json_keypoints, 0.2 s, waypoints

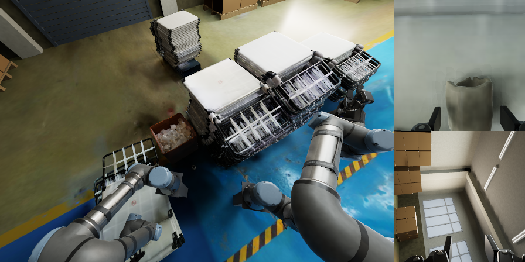R 452 -609 1111, 93 -18 32, -33 0 94, 43. L -375 434 401, -4 -4 -100, -63 77 0, 70. Camera -116 -2 1587, 49 14 -86, 15 -99 -8
{"right": {"points": [340.3, -587.1, 1072.4, 462.1, -608.6, 1081.7, 441.5, -608.8, 1140.8]}, "left": {"points": [-370.6, 438.0, 520.7, -403.6, 468.4, 400.7, -346.6, 398.9, 401.1]}}

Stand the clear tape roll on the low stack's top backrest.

{"right": {"points": [340.4, -587.0, 1072.3, 462.1, -608.5, 1081.8, 441.6, -608.8, 1140.6]}, "left": {"points": [-370.8, 437.9, 529.2, -403.9, 468.2, 409.3, -347.0, 398.8, 409.6]}}
